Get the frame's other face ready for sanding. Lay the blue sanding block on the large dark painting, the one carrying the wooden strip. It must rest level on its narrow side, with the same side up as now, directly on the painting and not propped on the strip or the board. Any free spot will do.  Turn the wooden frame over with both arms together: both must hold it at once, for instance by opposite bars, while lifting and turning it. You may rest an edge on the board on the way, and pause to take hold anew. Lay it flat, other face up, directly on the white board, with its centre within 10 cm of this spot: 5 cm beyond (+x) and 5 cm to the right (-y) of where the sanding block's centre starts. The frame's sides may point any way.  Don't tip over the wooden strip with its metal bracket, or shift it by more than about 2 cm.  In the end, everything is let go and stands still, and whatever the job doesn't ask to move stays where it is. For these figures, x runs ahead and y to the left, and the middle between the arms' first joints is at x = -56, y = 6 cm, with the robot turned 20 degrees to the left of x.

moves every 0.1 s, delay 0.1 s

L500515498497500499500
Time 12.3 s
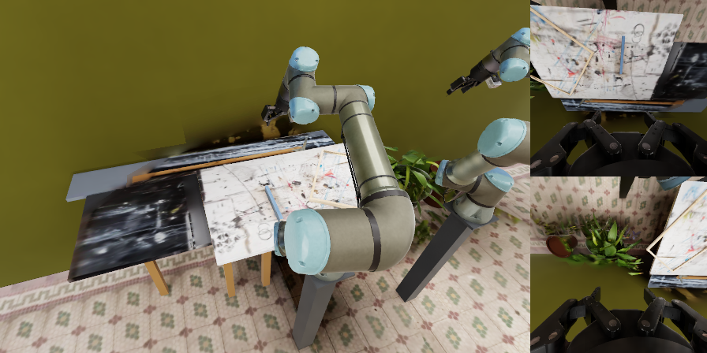C541 R721626548483587546406499467087 L513625472483587546406499466087

L500529496495500498500
L499549493491501497492
L499557491490501496492
L499566490488501496489
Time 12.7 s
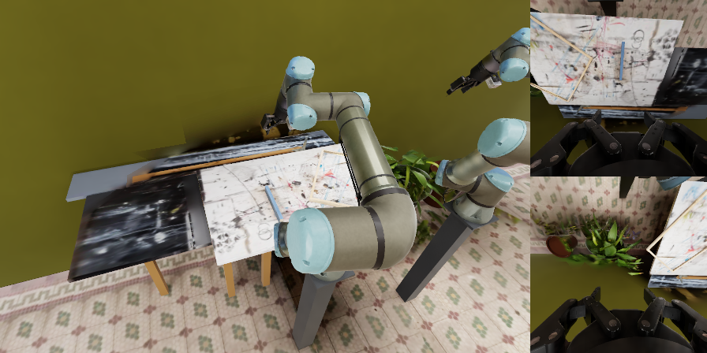C541 R721626548483587546406499467087 L512640470486592537405499467079

L499568489488501496500
L499570489488501496493
L499570489488501495500
L499569491488501495492
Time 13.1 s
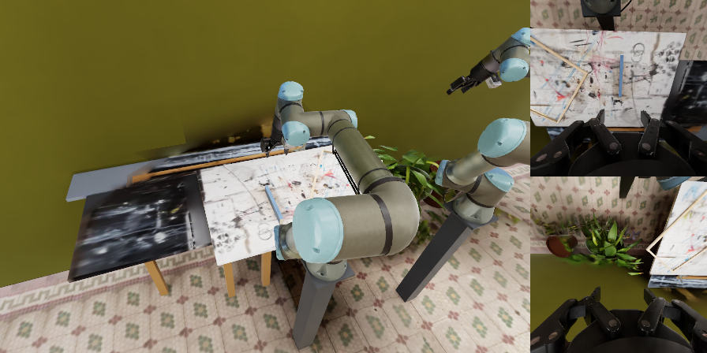C541 R721626548483587546406499467087 L512665466491597523405499468071

L499568492488501496500
L500564493489501496492
L500559494489501496500
L500552496491501496493
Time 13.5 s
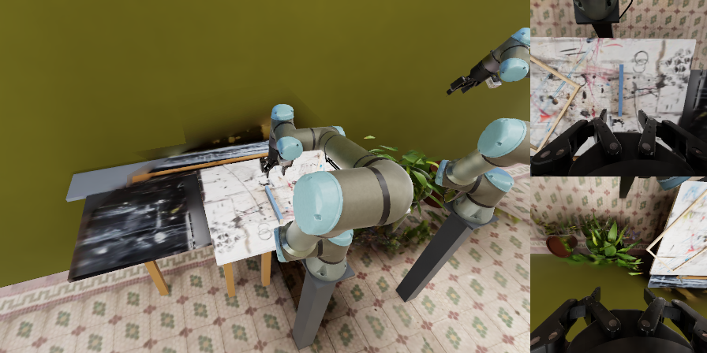C541 R721626548483587546406499467087 L512686464496599510405499470065

L500547498491501497500
L500540499494500498493
L500537499496500499500
L500522499
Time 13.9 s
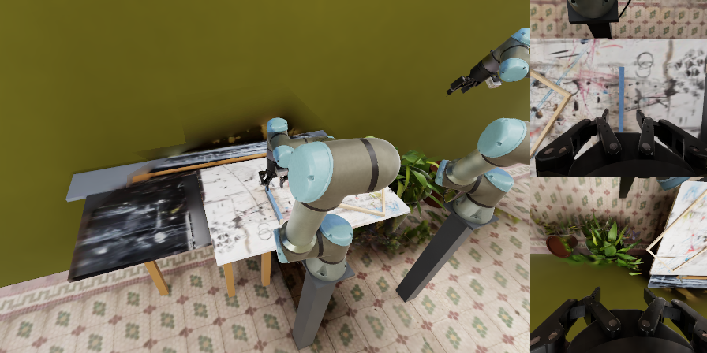C541 R721626548483587546406499467087 L512703463500600501404500471057

L500509499
hold
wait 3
L500513500
L500526500
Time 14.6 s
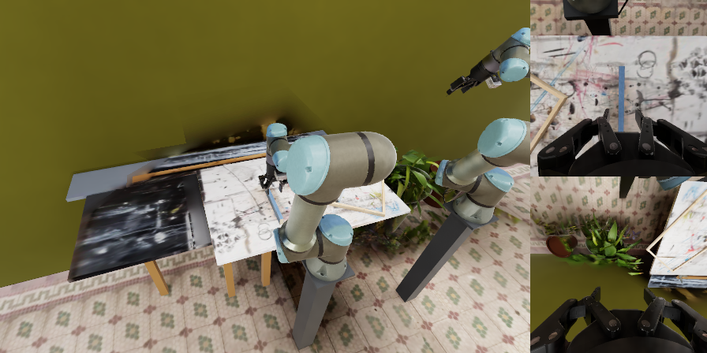C541 R721626548483587546406499467087 L512707463500600500404500470056

L501536498
L500535498
L500532499500500500493
L500529500500500500493
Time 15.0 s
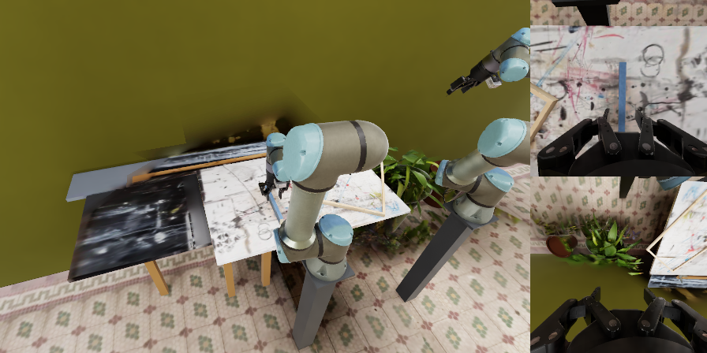C541 R721626548483587546406499467087 L512718462500600500404500470055

L501522499500500500482
L501518499499500500489
L501511499499500500460
L500506500500500500462
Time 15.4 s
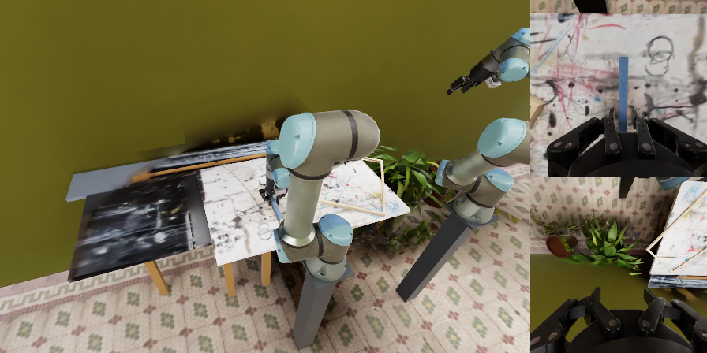C541 R721626548483587546406499467087 L512727462500600500404500470037

L500502499500500500462
L500501500500500500476
L500501499500500500482
L500501499500500500482
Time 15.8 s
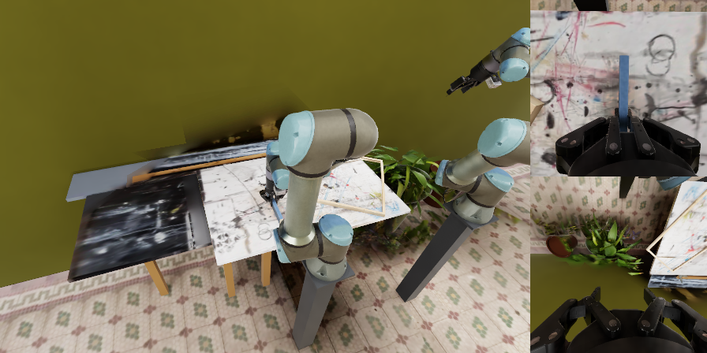C541 R721626548483587546406499467087 L512727462500600500404500470017

L500489500500501500482
L500476501
L499460513500508500490
L497455523500515500490
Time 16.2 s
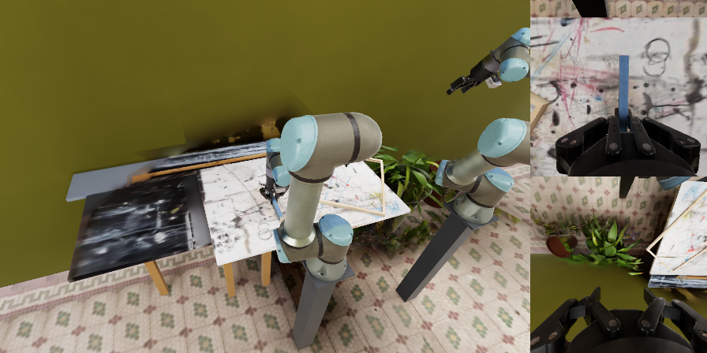C541 R721626548483587546406499467087 L512722463500600500404500472017

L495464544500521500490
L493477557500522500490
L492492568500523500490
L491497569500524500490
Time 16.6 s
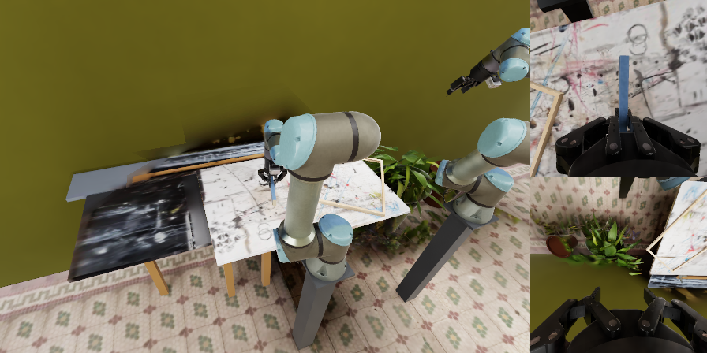C541 R721626548483587546406499467087 L509709482500600500400500500014

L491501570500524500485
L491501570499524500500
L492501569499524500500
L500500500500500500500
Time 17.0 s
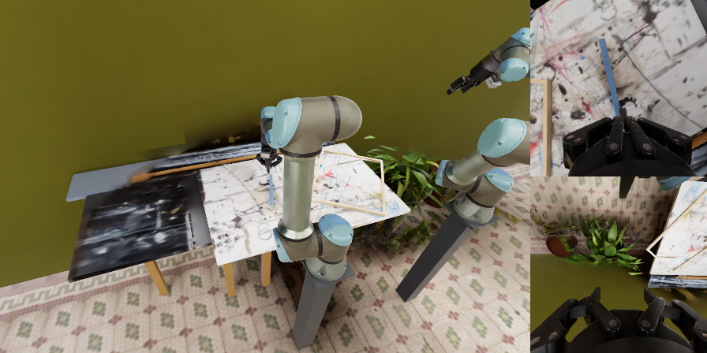C541 R721626548483587546406499467087 L506709508500600500405500530000

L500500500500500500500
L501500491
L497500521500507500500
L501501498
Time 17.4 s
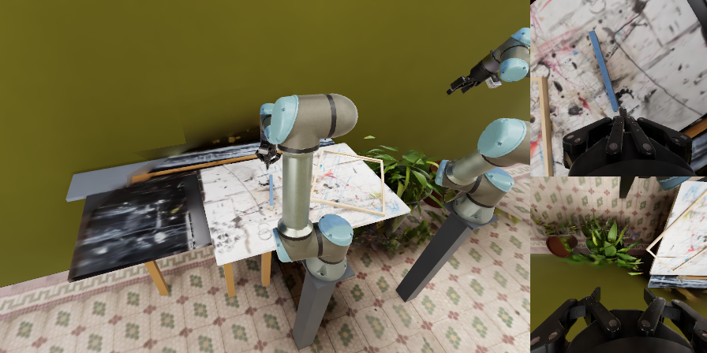C541 R721626548483587546406499467087 L506709508500600500405500530000

hold
hold
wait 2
L502499488500496500540
L504498475500491500540
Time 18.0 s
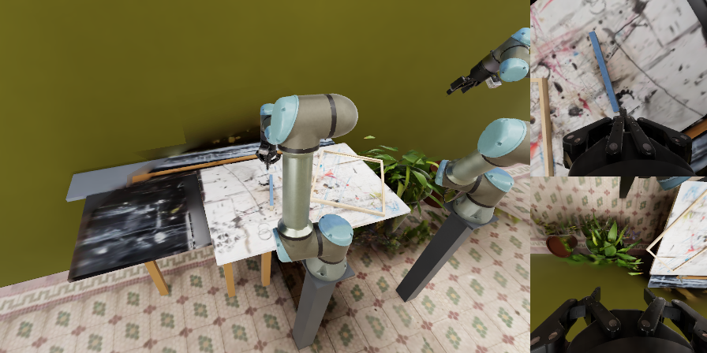C541 R721626548483587546406499467087 L506709507500600500405500530001

L507497460500487500540
L508497456500485500540
L507497456500486500527
L507497461500487500514
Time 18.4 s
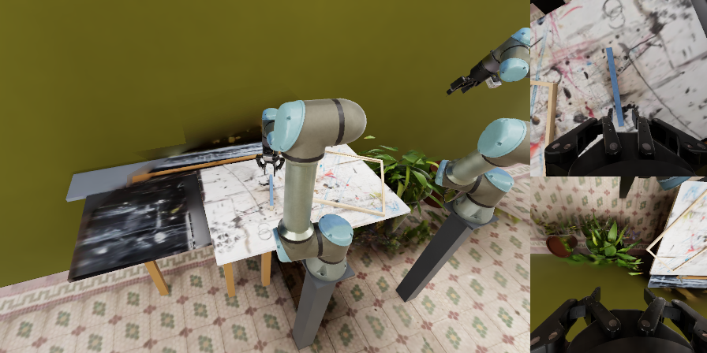C541 R721626548483587546406499467087 L508708493500600500401500515048

L505497468500490500500
L505497472500491500500
L503499483500495500500
L501500492
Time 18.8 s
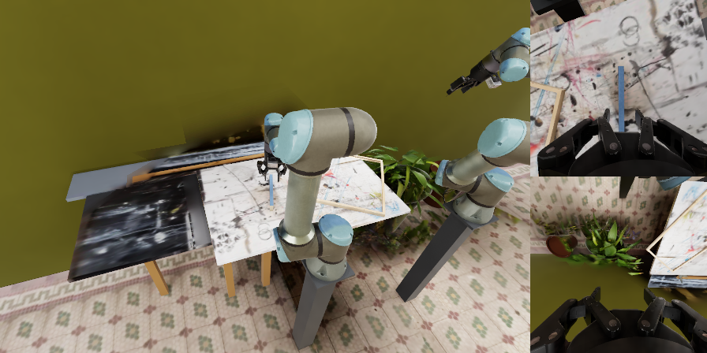C541 R721626548483587546406499467087 L510707481500600500400500501055

hold
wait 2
L500513502
L500525503
L500535503
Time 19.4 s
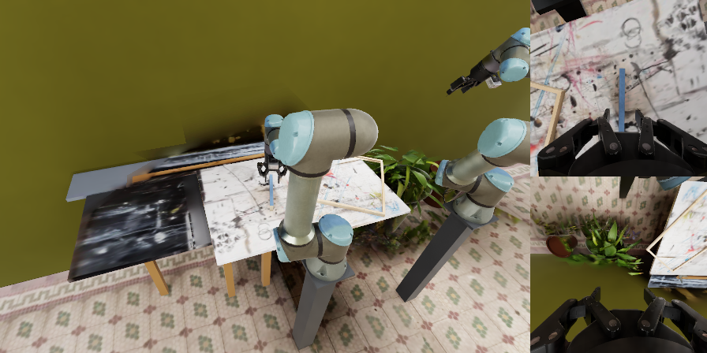C541 R721626548483587546406499467087 L510711482500600500400500501055

L500534502
L501531501500500499493
L501528500500500499493
L501522500500500500482
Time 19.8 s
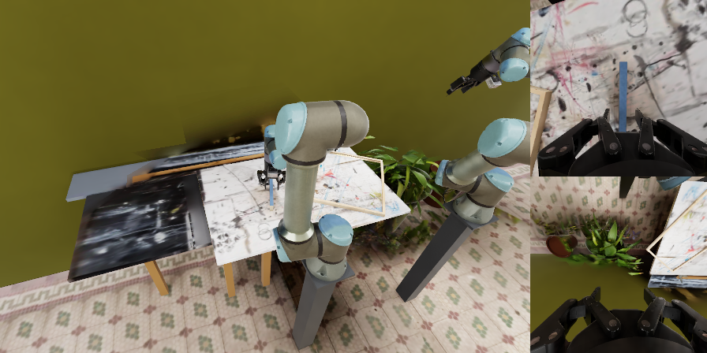C541 R721626548483587546406499467087 L510722482500600500400500501049

L500518500499500500489
L500510500499500500460
L500506499500500500462
L500501500501500500462
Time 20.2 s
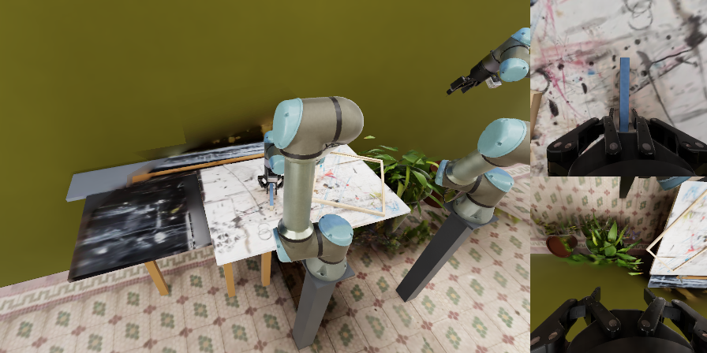C541 R721626548483587546406499467087 L510727482500600499400500501023

L500501499500500500476
L500500500499500500482
L500500500499500500482
L500501500500500500482
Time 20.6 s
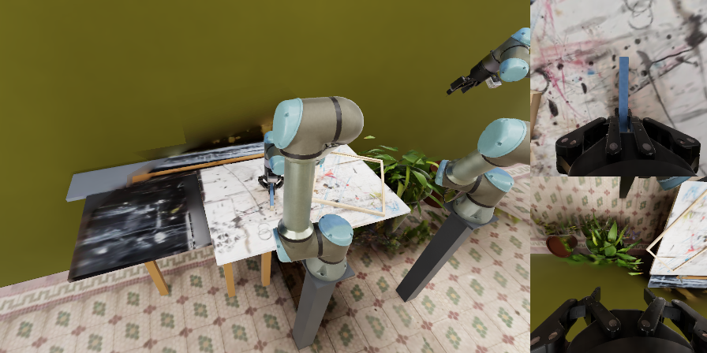C541 R721626548483587546406499467087 L510727482500600499400500501017

hold
hold
hold
hold
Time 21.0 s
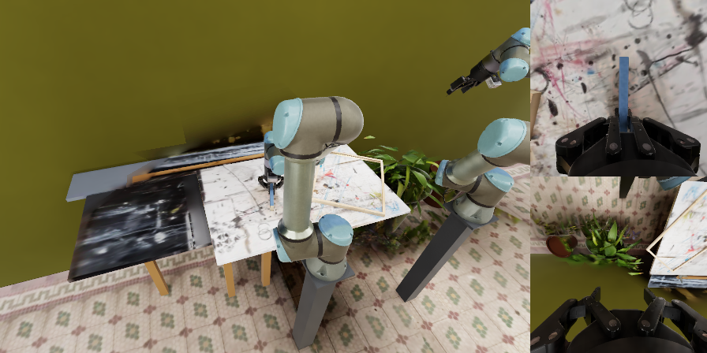C541 R721626548483587546406499467087 L510727482500600500400500501017

L500487501
L500475502
L498458515500508500490
L496453526500515500490
L493462549501522500490
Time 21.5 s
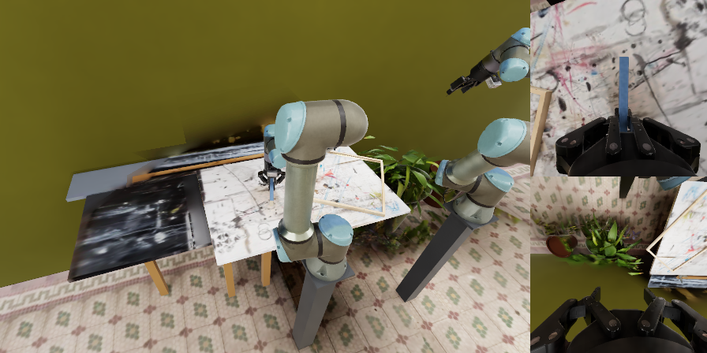C541 R721626548483587546406499467087 L510715486500600499400501509017

L492478561501522500490
L490493572500523500490
L490497572500523500490
L490500573500524500490
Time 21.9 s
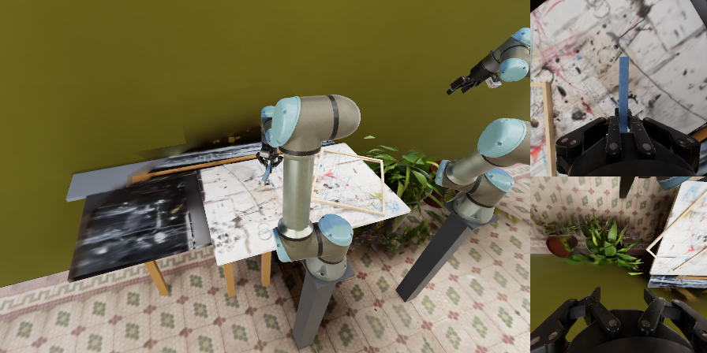C541 R721626548483587546406499467087 L506710510500600499407501537017

L491500572500524500490
L491500572500523500490
L490500572500523500490
L490500572500523500490
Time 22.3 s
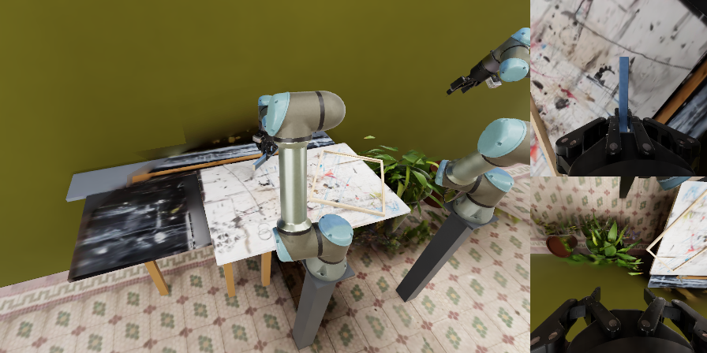C541 R721626548483587546406499467087 L503710536500600500422501563017

L490500572500523500490
L490500572500523500490
L490501572500523500490
L491503567500522500490
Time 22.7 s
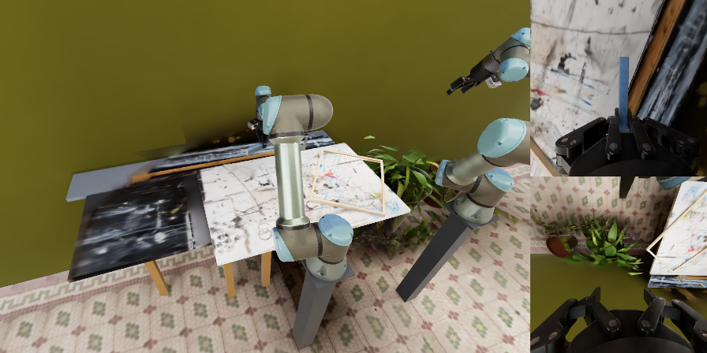C541 R721626548483587546406499467087 L499710560501600500441501581017

L492506563500520500490
L494517549500518500490
L495527540500517500490
L498536522500511500490
